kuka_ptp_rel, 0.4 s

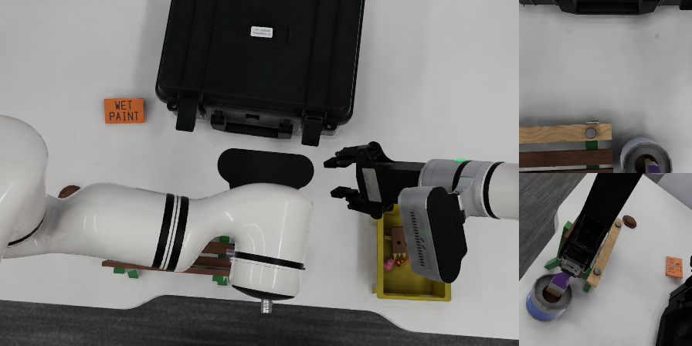R joints 41 74 -152 -78 -49 -30 55, 352 -79 172, 16 67 -72, 80 33 49, 35. L joints -79 -111 151 81 -61 -77 -95, 249 2 124, 9 0 -100, 3 -100 0, 10. Camera 156 3 975, 23 2 -97, 10 -99 0

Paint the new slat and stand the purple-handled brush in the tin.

R: GRIP(35.2)
L: PTP_REL {A1 0.63, A2 0.04, A3 2.25, A4 -0.48, A5 0.16, A6 2.18, A7 -0.35}
L: GRIP(0.0)
